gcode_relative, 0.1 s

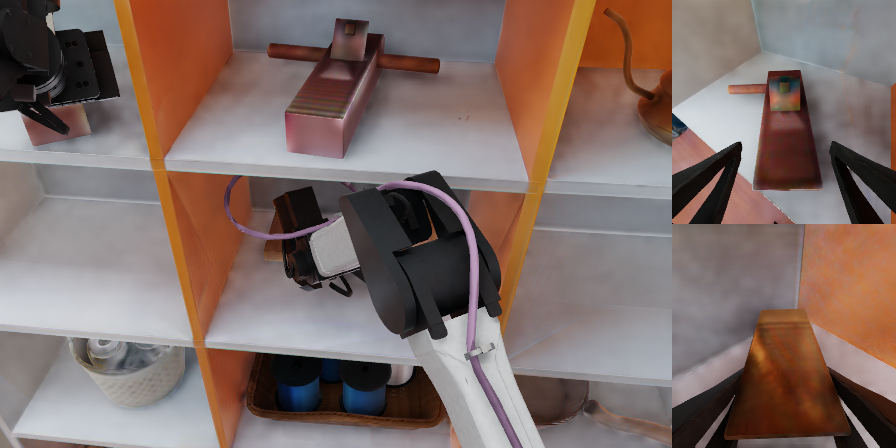R 551 -75 40, 71 -62 -33, -66 -75 -1, 66. L 408 316 357, 75 45 -49, 51 -86 -2, 89. Camera -132 -48 617, 78 7 -62, 8 -100 0

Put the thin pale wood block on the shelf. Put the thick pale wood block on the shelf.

T1 G91 G1 X-0.6 Y0.1 Z0.3 A0.0 B0.0 C0.0 S24.6
T2 G91 G1 X2.7 Y0.8 Z-1.5 A0.2 B0.3 C0.1 S89.6
